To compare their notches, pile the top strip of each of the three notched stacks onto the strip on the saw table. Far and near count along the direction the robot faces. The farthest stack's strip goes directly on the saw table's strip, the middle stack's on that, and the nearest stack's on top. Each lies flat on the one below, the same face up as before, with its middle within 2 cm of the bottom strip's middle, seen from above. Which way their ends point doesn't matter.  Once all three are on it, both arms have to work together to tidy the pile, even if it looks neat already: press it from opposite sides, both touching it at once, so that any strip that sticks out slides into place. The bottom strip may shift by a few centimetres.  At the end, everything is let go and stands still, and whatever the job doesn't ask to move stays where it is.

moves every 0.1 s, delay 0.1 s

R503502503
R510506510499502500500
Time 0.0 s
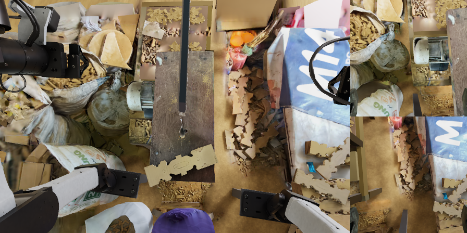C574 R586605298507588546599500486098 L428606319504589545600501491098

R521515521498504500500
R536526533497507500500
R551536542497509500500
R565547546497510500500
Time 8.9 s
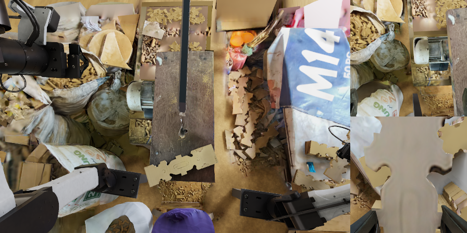C574 R663735275510598515581501442058 L428606319504589545600501491098

hold
R499502499
R499501499
R499502499
R499501499
R499501499
R499501499
hold
R499501499
R486494499500495501490
R473487499500489501490
R463479500500484500490
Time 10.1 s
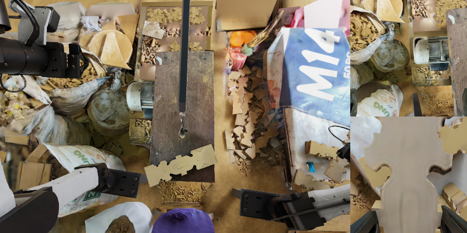C574 R661735274509598515582501443058 L428606319504589545600501491098

R464473505501481498490
R470472507503480497490
R471474507503480497490
R468476505503480498490
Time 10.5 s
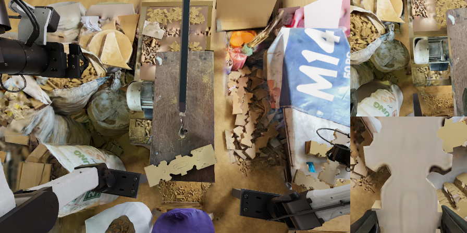C574 R646727274505599516591502459058 L428606319504589545600501491098

R465477504502480498490
R463477504502480499490
R464477504502480499490
R464477504502480499490
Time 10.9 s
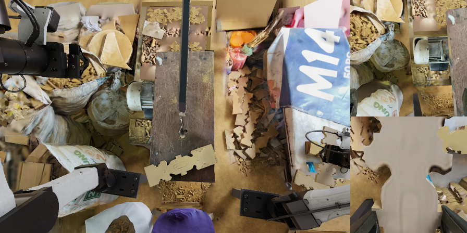C574 R636720274503599517597501475058 L428606319504589545600501491098

R463477503502480499490
R461477502501479500490
R460478501501480501490
R458479500500480502490
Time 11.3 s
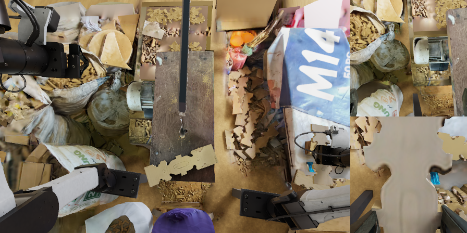C574 R623711276502598519600499497058 L428606319504589545600501491098

R455480499500480503490
R454481498499480503490
R453481497499480503490
R453480496499481503490
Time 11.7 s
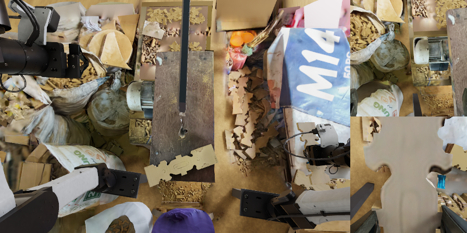C574 R611703277499598520599497517058 L428606319504589545600501491098

R453481495499481504490
R453481494498482504490
R452482493497481505490
R451482491497482505490
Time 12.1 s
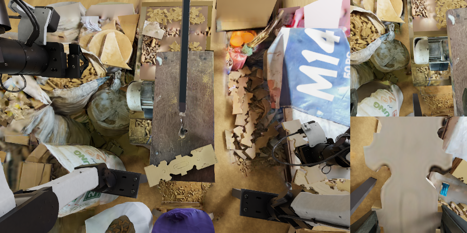C574 R599696278497598520593495536058 L428606319504589545600501491098

R451482490496482505490
R451483489496482505490
R451483488495483505490
R452484486494483505490
